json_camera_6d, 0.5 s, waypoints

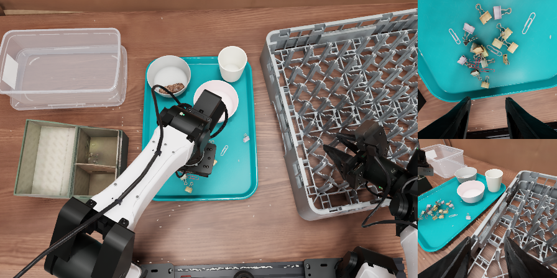R 268 9 745, -60 -51 62, 75 -61 23, 39. L -39 62 815, 1 33 95, 98 17 -7, 41. Camera 906, -1 -30 -95
{"right": {"position": [0.268, 0.009, 0.745], "rotation": [-0.260, -0.607, -0.751, 0.754, -0.613, 0.235], "gripper": 0.039}, "left": {"position": [-0.039, 0.062, 0.815], "rotation": [0.187, -0.929, 0.318, 0.982, 0.174, -0.068], "gripper": 0.041}}

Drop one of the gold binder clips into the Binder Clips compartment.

{"right": {"position": [0.266, 0.003, 0.733], "rotation": [-0.269, -0.569, -0.777, 0.738, -0.640, 0.213], "gripper": 0.040}, "left": {"position": [-0.037, 0.061, 0.817], "rotation": [0.178, -0.932, 0.315, 0.984, 0.165, -0.067], "gripper": 0.040}}
